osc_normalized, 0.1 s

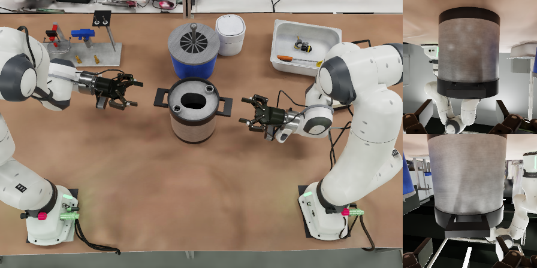R 315 -203 180, 16 97 16, -99 17 -1, 87. L 380 183 189, -16 -98 -11, 99 -16 -2, 88. Camera -288 -23 1250, 42 -2 -91, -2 -100 2

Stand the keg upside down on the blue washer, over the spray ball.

[0.005, -0.001, 0.001, -0.002, -0.006, 0.001, -1.00, -0.010, -0.045, 0.004, -0.039, 0.003, -0.006, -1.00]
